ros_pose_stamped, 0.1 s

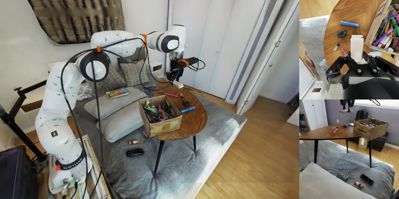R 720 -14 179, 5 -2 -100, -100 3 -5, 47. Camera 135 -536 575, 47 66 -58, 81 -58 0
pose: {position: {x: 0.7204, y: -0.0136, z: 0.1792}, orientation: {x: -0.695, y: 0.718, z: -0.025, w: 0.012}}
gripper: {position: 0.0469}

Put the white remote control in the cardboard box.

pose: {position: {x: 0.6485, y: -0.0429, z: 0.2366}, orientation: {x: -0.643, y: 0.765, z: -0.018, w: 0.009}}
gripper: {position: 0.0070}
